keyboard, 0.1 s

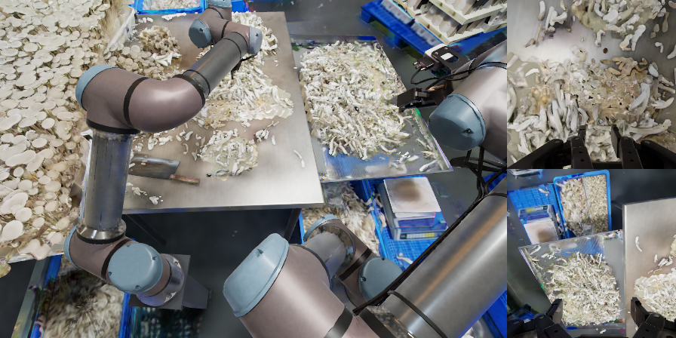R 405 503 460, 4 88 46, -100 0 9, 88. L -112 784 895, 0 100 -1, -98 -1 -22, 36. Camera 931, 0 87 50, 100 0 0

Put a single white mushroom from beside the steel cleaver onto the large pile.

L> x1
